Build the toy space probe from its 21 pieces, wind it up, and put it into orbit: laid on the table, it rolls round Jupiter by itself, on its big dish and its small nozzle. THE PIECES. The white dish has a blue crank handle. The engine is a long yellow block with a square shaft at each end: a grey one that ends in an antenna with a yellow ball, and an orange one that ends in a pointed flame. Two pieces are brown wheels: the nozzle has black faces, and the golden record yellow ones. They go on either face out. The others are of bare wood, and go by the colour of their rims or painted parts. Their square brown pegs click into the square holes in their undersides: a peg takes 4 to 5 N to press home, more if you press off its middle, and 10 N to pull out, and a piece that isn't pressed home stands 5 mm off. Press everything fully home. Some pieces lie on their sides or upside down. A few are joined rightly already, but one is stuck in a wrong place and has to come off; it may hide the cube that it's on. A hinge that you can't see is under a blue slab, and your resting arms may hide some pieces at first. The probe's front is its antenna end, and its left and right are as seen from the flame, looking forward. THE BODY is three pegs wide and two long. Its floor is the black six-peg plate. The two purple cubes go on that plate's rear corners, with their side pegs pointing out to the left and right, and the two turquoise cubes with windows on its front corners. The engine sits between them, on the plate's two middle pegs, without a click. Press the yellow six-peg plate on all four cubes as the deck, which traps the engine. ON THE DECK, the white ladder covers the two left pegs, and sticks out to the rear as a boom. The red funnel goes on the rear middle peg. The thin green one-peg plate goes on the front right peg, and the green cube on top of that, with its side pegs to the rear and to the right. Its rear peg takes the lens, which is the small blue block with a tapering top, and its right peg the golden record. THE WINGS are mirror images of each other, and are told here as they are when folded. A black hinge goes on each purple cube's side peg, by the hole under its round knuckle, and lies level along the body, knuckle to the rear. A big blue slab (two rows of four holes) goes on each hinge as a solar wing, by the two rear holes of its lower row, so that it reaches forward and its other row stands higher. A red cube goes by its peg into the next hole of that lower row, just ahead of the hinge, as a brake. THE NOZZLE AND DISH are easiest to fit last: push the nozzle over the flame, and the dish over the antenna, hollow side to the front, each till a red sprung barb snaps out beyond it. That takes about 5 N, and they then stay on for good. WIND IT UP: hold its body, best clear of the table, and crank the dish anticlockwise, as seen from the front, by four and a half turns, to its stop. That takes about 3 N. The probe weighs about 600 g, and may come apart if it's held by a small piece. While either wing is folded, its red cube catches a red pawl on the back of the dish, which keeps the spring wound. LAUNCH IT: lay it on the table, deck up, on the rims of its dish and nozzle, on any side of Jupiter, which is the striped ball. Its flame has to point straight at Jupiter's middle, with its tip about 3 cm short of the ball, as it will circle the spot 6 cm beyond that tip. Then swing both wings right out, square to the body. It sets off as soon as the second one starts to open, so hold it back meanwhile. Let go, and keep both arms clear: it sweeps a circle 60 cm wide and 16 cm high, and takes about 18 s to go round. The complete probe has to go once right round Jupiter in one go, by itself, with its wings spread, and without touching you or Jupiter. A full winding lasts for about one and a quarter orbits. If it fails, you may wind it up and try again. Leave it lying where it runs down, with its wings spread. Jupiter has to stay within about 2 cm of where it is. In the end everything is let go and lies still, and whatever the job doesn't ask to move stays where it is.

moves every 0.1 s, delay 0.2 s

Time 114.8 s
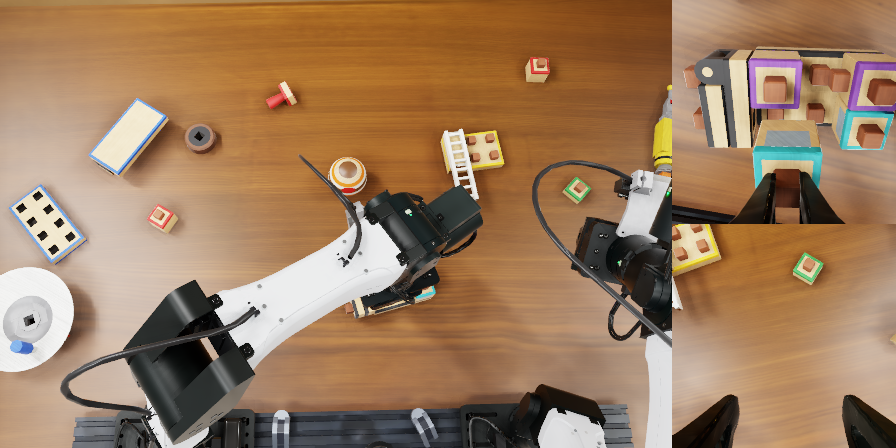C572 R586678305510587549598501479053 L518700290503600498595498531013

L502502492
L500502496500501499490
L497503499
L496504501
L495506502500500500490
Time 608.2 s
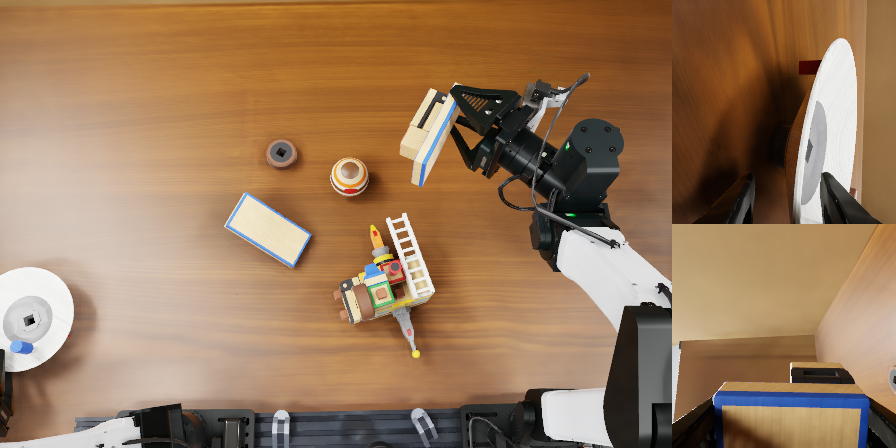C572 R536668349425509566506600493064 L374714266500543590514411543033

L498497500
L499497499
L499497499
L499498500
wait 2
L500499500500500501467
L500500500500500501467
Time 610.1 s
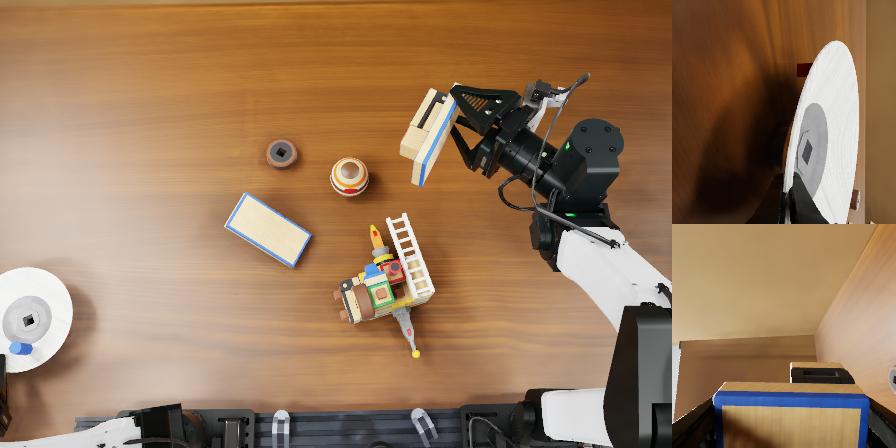C572 R536668349425509566506600493064 L374714266499543590515411543004

L502479518496514506496
L510490529496519505496
L515498533497521503496
L511501525498516503496
L511500525499516503496
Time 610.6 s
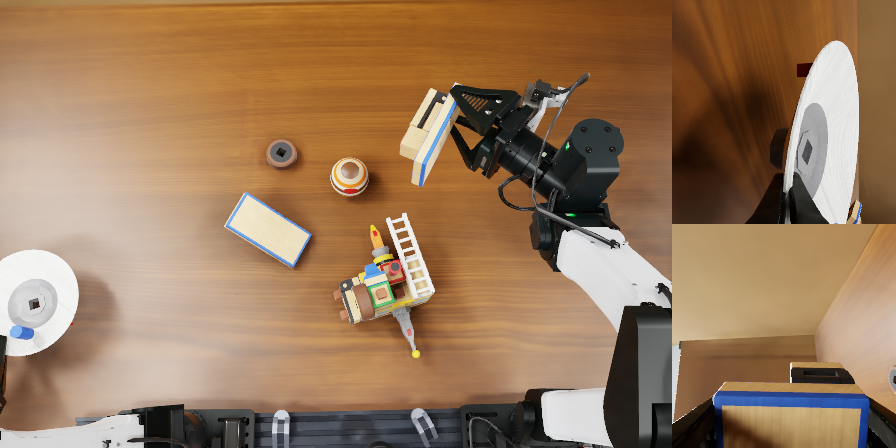C572 R536668349425509566506600493064 L379707275515544588521411541004

L515500527499517502496
L512501523500515501496
L515502525500515501496
L518503527500516500496
L515502523500514500496
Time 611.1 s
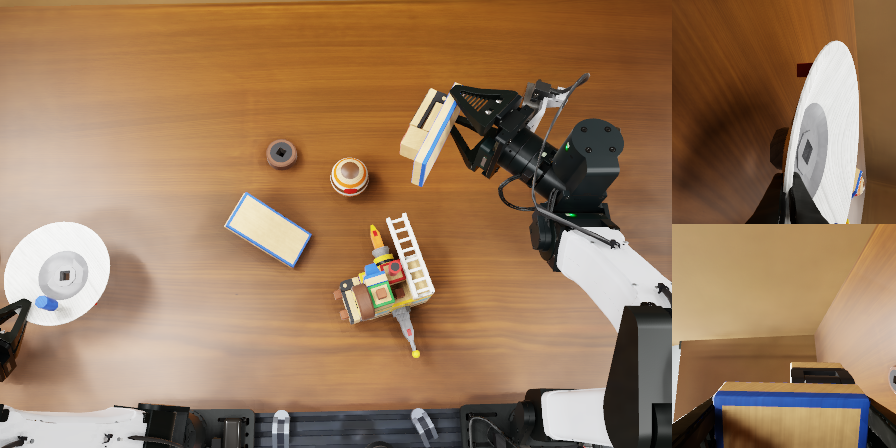C572 R536668349425509566506600493064 L386705286532545584531412535004

L518502524500515500496
L521502525501516500496
L517503521501514500496
L521504521501516500496
L524505522501517501496
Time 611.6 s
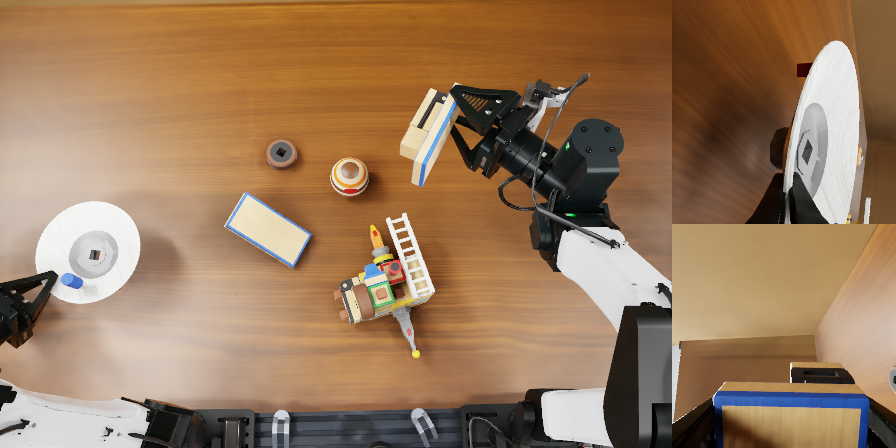C572 R536668349425509566506600493064 L396704297550544575537411527004

L519505519501515501496
L520506517500515501496
L518508515500514501496
L518509513500513501496
L514508510500511501496
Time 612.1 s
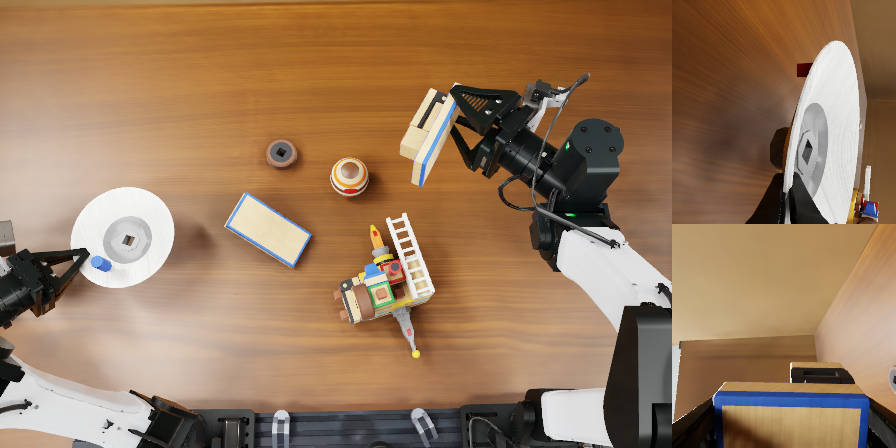C572 R536668349425509566506600493064 L405705305563543564542411518004

L507512506499507500496
L501515503499504501496
L500518502499503501496
L501517502499503501496
L502515500498503499496
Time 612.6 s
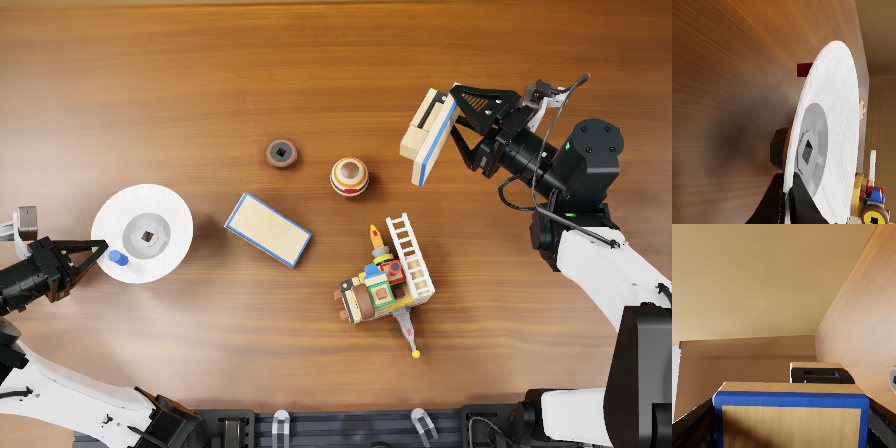C572 R536668349425509566506600493064 L409707308568543559544411514004

L502515499498503499496
L501516499498503499496
L501516499
L501514500
L501511500
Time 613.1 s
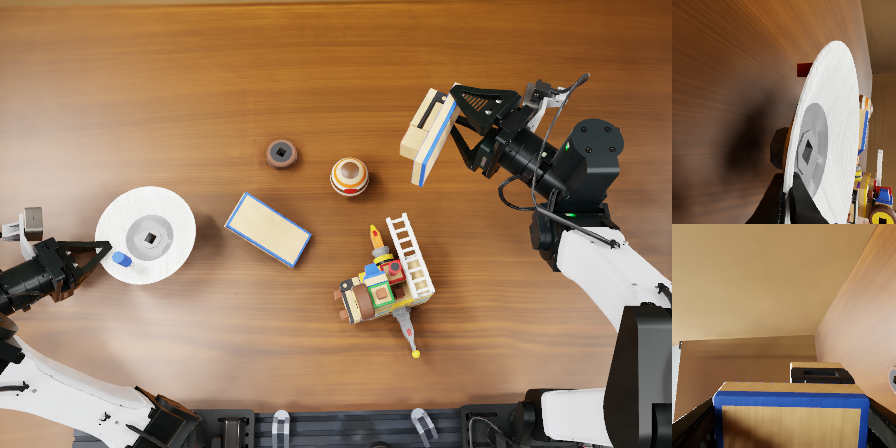C572 R536668349425509566506600493064 L409711308569543558543411514004

L501509499
L501509499
L501509499
L500507499
L499503500
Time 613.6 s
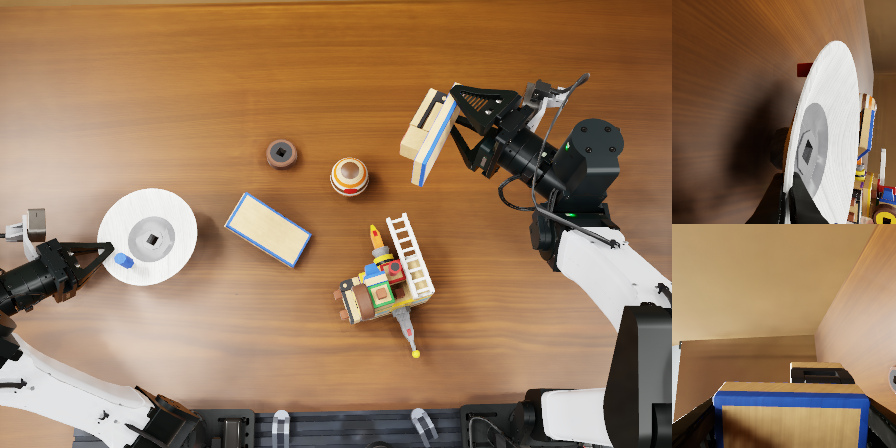C572 R536668349425509566506600493064 L410713308570543557543411515004

L498501501
L498500501
hold
hold
hold
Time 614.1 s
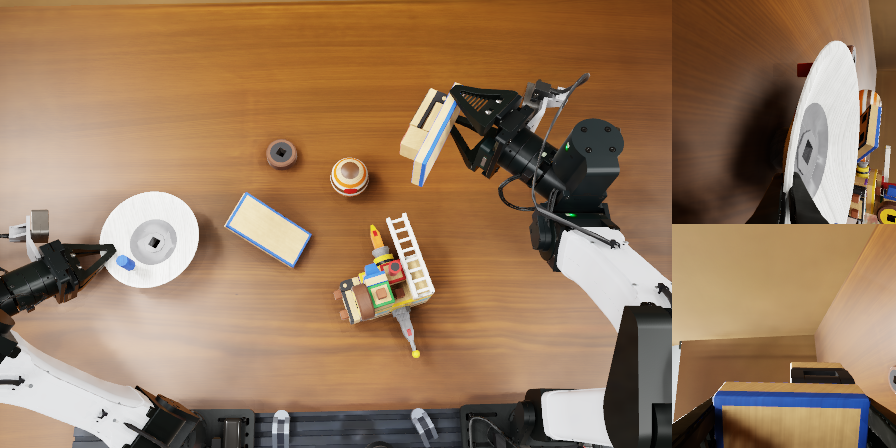C572 R536668349425509566506600493064 L410714308570544556544411514004

hold
L500500500500499500526
L500500500500499500526
L500499500500499500517
hold
hold
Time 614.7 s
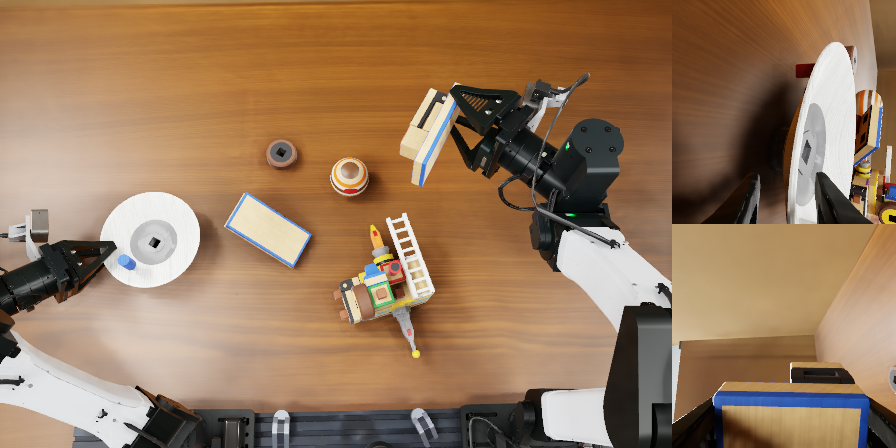C572 R536668349425509566506600493064 L409714308570544556544411514029

hold
L489493493
L477487487500497500500
L471473487505501507500
L470465487508504513500
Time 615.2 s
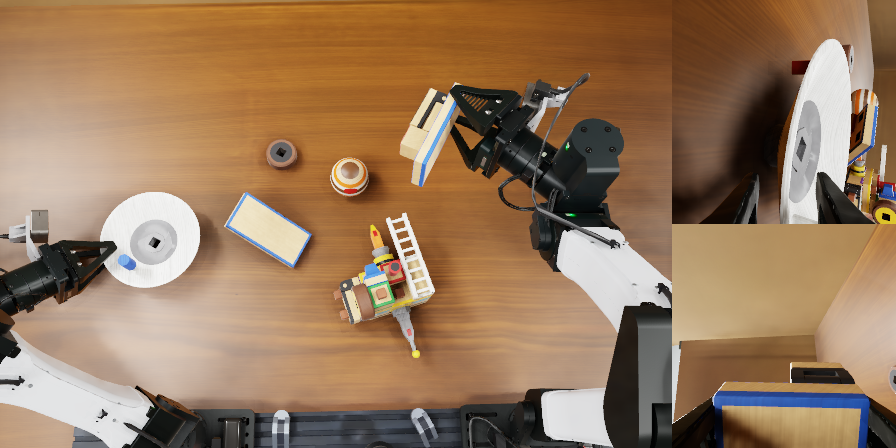C572 R536668349425509566506600493064 L408711307571542557541410516029

L489456500513511518509
L503449511517515522509
L515448514517517524509
L524452514515519523506
L530461512511520520508
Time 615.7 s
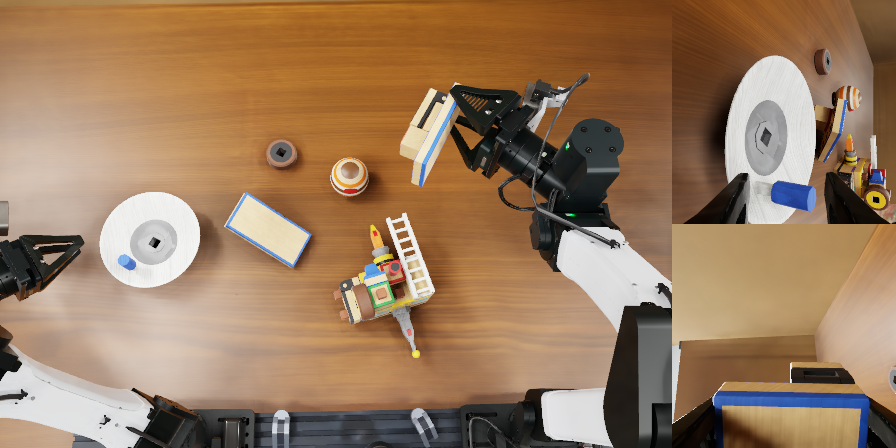C572 R536668349425509566506600493064 L405695308569546556555416501040

L533468512508520518506
L536476511505521517508
L537480510503521516506
L525485506502515513500
L525487504500514513505
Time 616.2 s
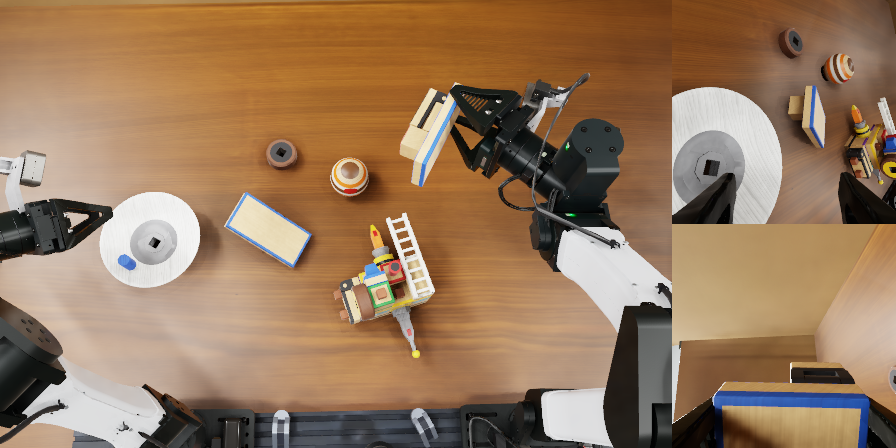C572 R536668349425509566506600493064 L420683314572555541567431475053

L529486504499515514505
L524487504500512513500
L527486504500512513506
L529487504499513514506
L524489504500511513500
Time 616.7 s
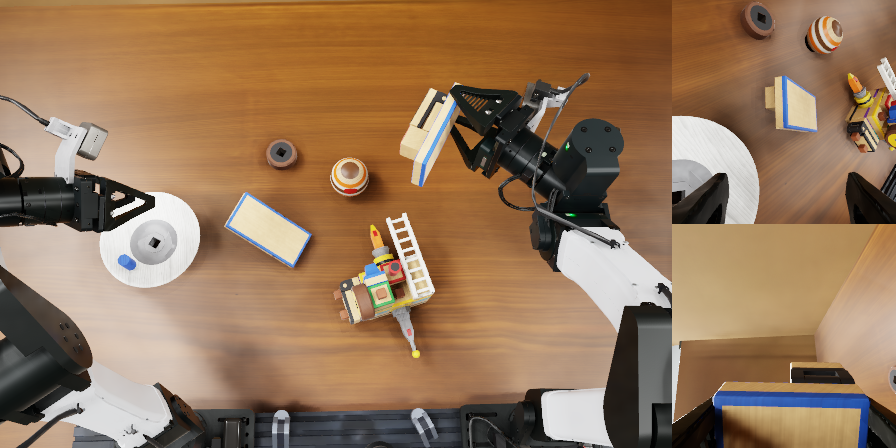C572 R536668349425509566506600493064 L433679317572565526569439461061

L526488503501511514506
L528488502501512516505
L524488502502510515500
L527488502503510515506
L528488501503510516506
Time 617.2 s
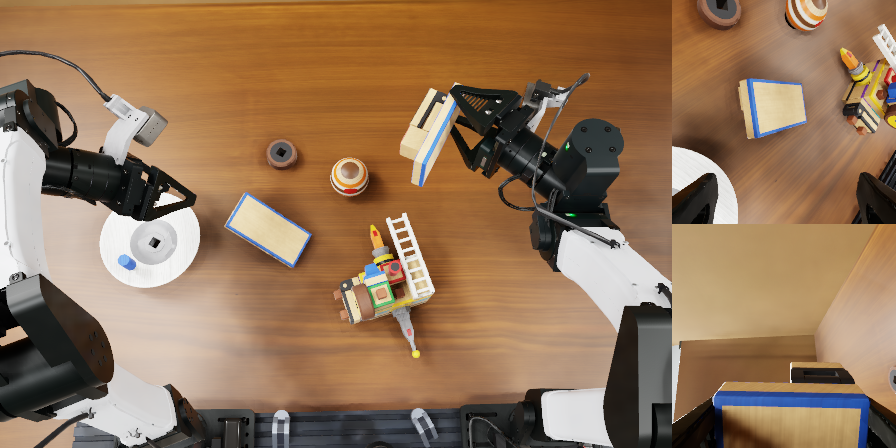C572 R536668349425509566506600493064 L449677319565575510567448447068

L526488502504509515500
L528487501505509515507
L529486500506508515507
L530485500507508515500
L531484498508507514505
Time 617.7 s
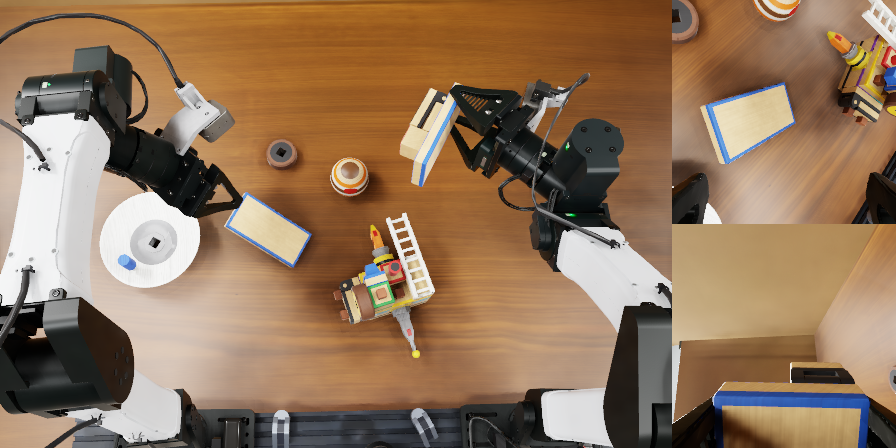C572 R536668349425509566506600493064 L463675319554584501564460435080

L530484498509507514505
L532483497509507514500
L519486500508503511500
L519486498508502510500
L522487496509503510500
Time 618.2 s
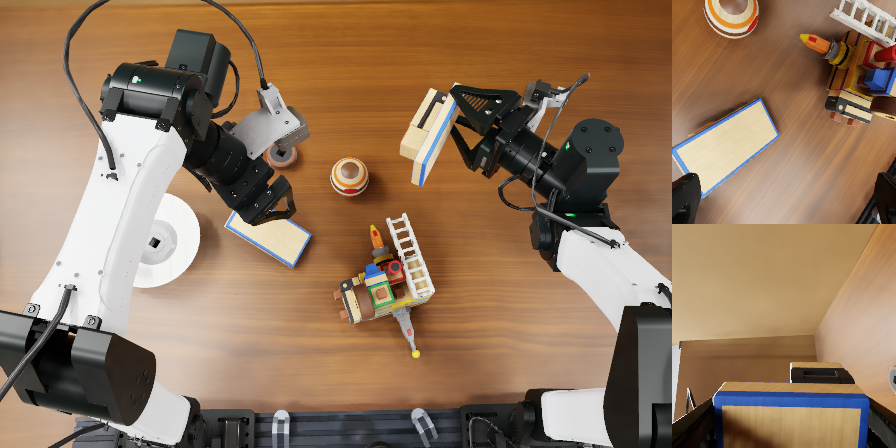C572 R536668349425509566506600493064 L481671316541591499557473422084

L531484494510505510500
L521486496509503508500
L520488496509502508500
L522490493508503509500
L530489491509505509500
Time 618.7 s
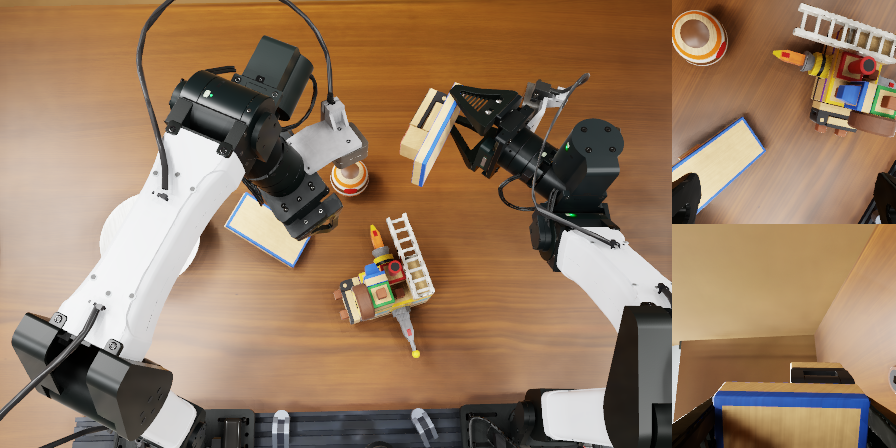C572 R536668349425509566506600493064 L492669312532595501552483416084

L521492495507503507500
L518502494505502510500
L521508491503502512500
L527511487503504514500
L519507492503502510500
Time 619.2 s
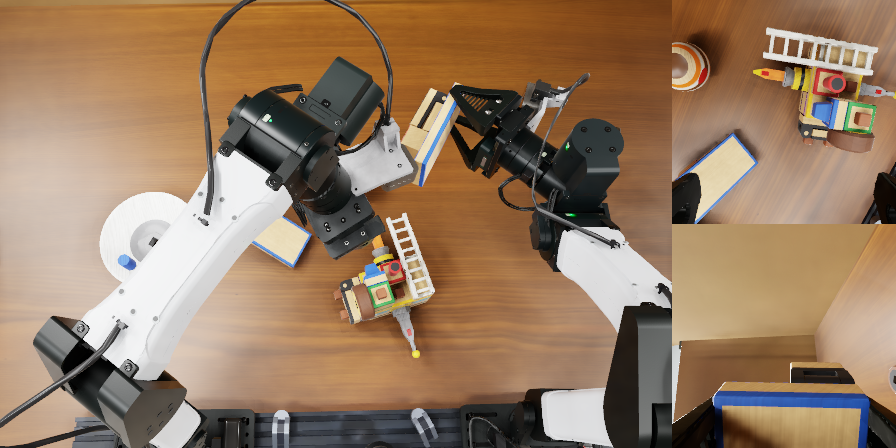C572 R536668349425509566506600493064 L505667306525597505544493410084

L513514494502502512500
L512520493501502515500
L513524493500503516500
L513527491500504516500
L509523493501503515500
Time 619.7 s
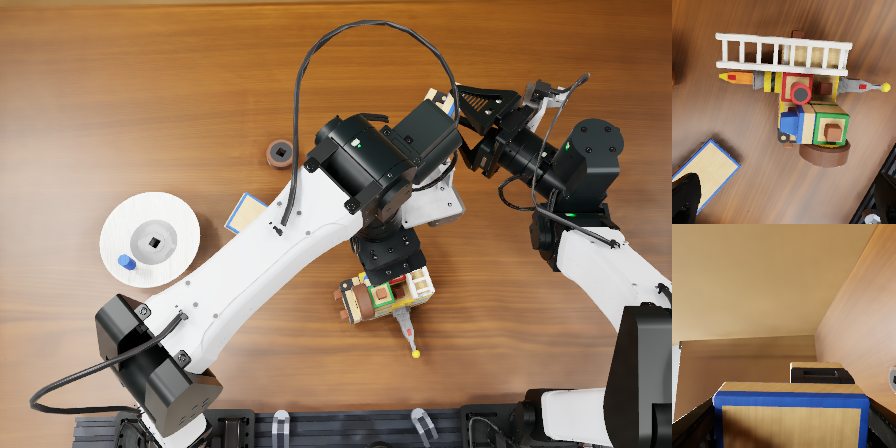C572 R536668349425509566506600493064 L515675298510600499536495407084

L507519495502503513500
L505516497503502511500
L503511501503501508500
L500509504504500506500
L498509506504499504500
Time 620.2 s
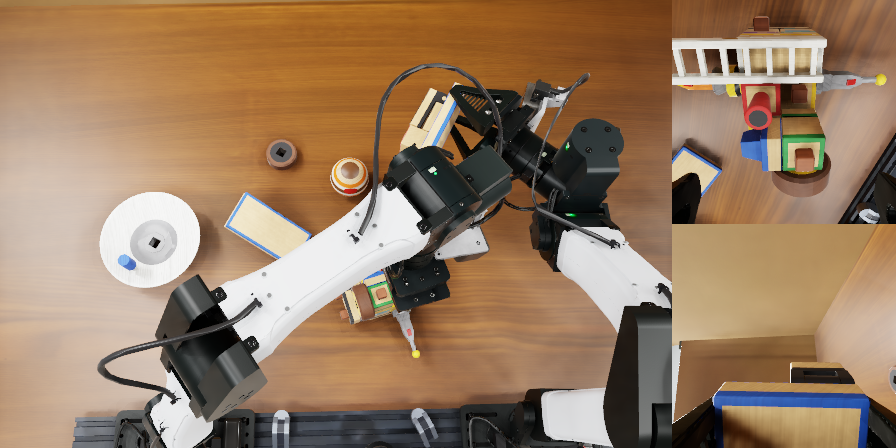C572 R536668349425509566506600493064 L520684293496600495531497405084

L497510506504499504500
L496513504503500504500
L494514502502500505500
L493514501501500505500
L493514502502500505500
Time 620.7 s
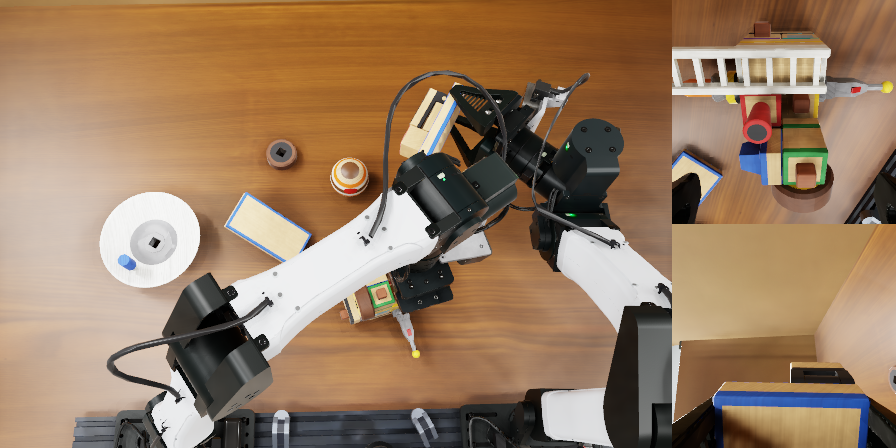C572 R536668349425509566506600493064 L520686294495600497531498405084

L494512502502500505500
L493508502502500505500
L494506502502500504500
L494506502502500504500
L494505502502500504500
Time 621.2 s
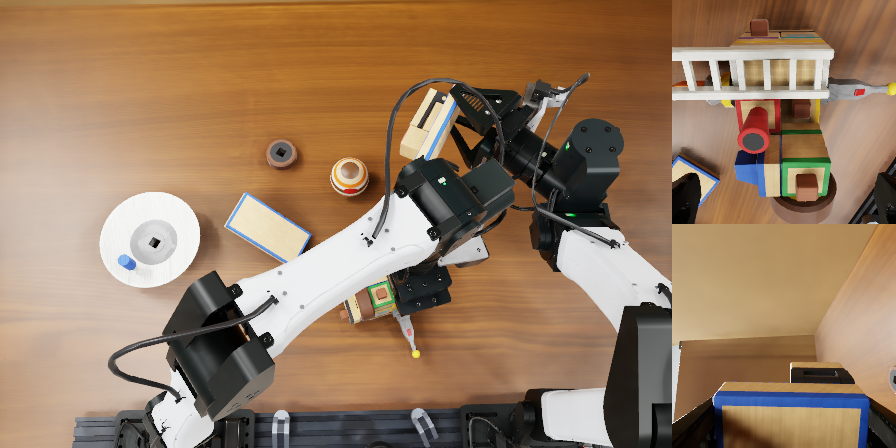C572 R536668349425509566506600493064 L520688294495600496531498405084

L494505502502500504500
L495504502502500503500
L497503502
L499501501
hold
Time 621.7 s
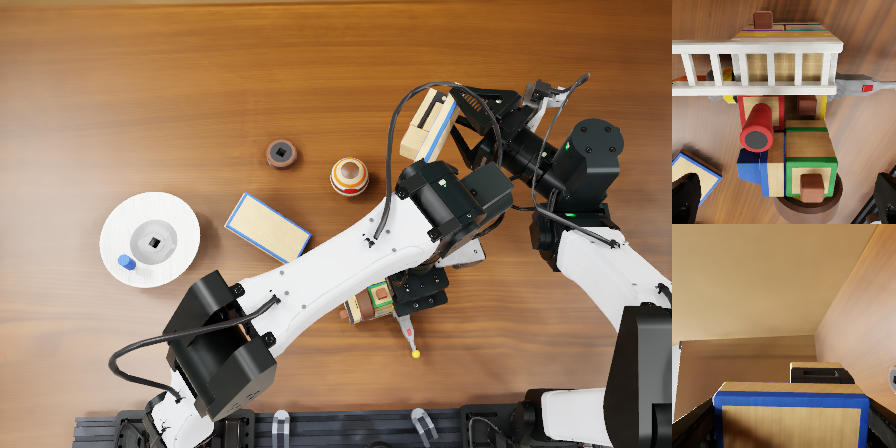C572 R536668349425509566506600493064 L519690294492600498531501405084

hold
hold
hold
L499510500
L499519500
L496525499498499501500
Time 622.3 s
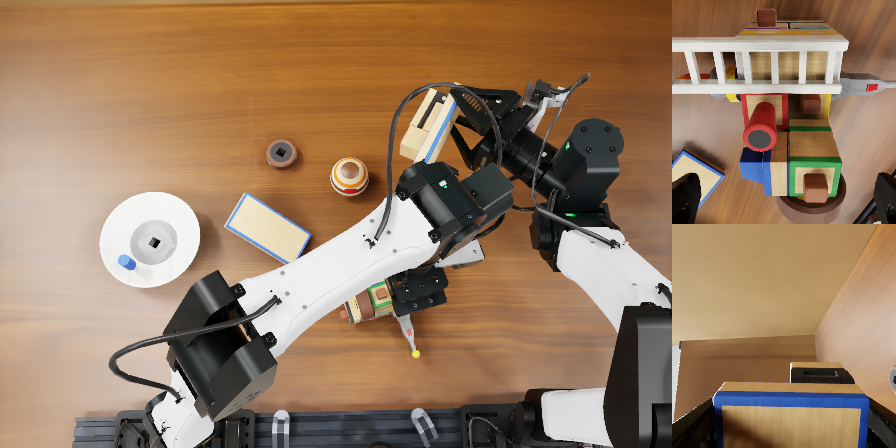C572 R536668349425509566506600493064 L519691295492600499531502405084

L496524499
L496526499498499501500
L496527499497499502500
L496519498497499502500
L498518498497499502500
